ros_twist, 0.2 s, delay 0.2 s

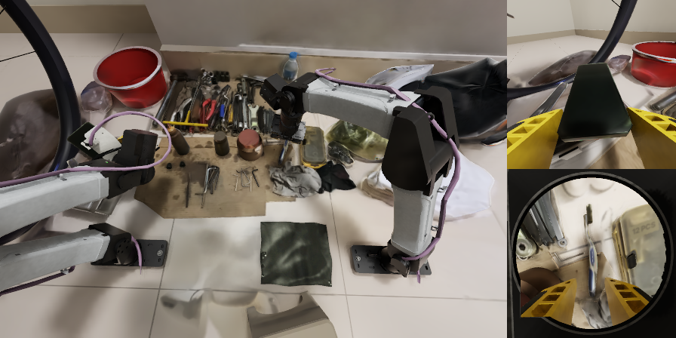R 365 -89 69, 23 -5 -97, -25 -97 -1, 39. L 258 437 136, 49 83 -27, 86 -52 -3, 81. Camera -33 3 613, 46 2 -89, 3 -100 -1

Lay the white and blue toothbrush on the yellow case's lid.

right_twist: {linear: {x: 0.008, y: -0.003, z: -0.039}, angular: {x: -0.01, y: 0.01, z: 0.00}}
right_gripper: {position: 0.038}
left_twist: {linear: {x: -0.002, y: 0.002, z: -0.028}, angular: {x: 0.01, y: 0.00, z: -0.01}}
left_gripper: {position: 0.041}
